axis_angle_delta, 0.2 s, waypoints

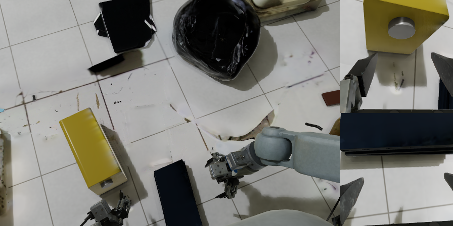R 285 -174 113, 2 48 -88, 100 -2 1, 101. L 330 138 134, 72 -7 -69, 17 -94 28, 68. Camera 102 23 1195, 39 -12 -91, -31 -95 0

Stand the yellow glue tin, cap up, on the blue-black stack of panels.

right position: 0.0 0.0 0.0; gripper: 10.1
left position: 0.6 0.1 -0.4; gripper: 6.8
